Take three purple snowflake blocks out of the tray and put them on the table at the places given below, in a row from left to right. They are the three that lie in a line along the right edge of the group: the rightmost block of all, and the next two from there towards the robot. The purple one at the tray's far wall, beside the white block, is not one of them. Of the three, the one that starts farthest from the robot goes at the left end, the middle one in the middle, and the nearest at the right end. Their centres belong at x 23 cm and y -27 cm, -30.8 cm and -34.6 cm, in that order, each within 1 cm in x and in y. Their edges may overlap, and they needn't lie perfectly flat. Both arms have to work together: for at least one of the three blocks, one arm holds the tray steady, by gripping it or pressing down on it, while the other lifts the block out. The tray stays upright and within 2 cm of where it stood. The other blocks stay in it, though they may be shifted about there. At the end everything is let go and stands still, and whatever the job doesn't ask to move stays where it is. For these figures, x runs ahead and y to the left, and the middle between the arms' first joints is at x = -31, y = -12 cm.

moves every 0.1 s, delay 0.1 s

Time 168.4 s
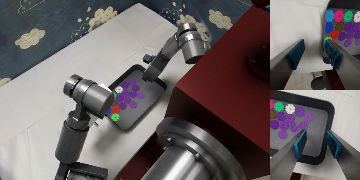C559 R512674369471594517551500586039e575650366 L472674324504599517567485573040e457645271

R489507472 L513505509
R493506481 L508504506
R495504488 L505503503
R499503496
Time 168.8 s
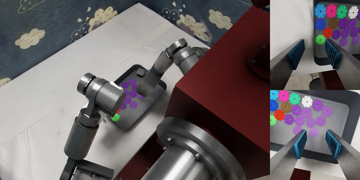C559 R508677358473595516550500587039e569646370 L477676327504598517567485573040e461646272

hold
L498499500
L498499500
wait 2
R498506501 L500506499500499499495
R495511502 L500511499501499499495
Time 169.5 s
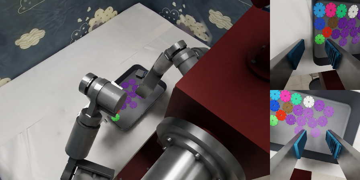C559 R507677357473595516550500587039e569646371 L478677328504598518567484573039e461647272

R493517503 L501517500501500500493
R493521503e502499519 L501521501500500500494
R496517502e500498521 L501517501500500500493e513510493
R499511503 L500511501500500500494e515509496
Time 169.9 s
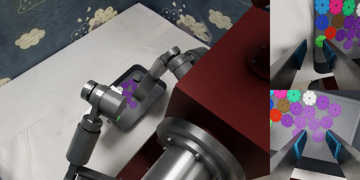C559 R505684357473595515550500587039e570646374 L478683328504598519566483573030e462649268

R500505501 L501505501500499499490
L500501500500499500490
L500500500500500500490
L500500500500500500491
